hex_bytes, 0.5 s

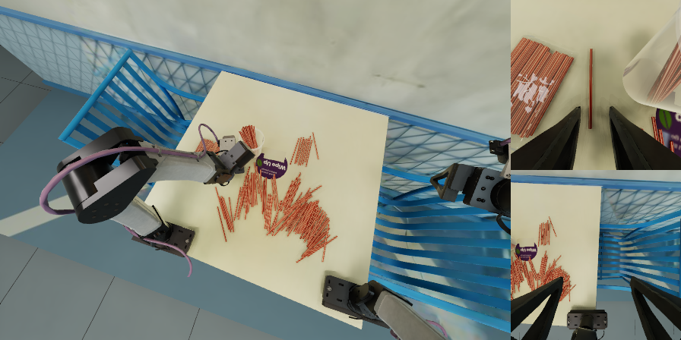R 421 381 118, 14 89 44, 96 -1 -29, 90. L -92 674 313, -2 81 58, 100 -4 8, 37. Camera 699, 0 93 38, 100 0 0

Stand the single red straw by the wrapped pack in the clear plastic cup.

8008008008008008000008018078027FF7FD7F997D
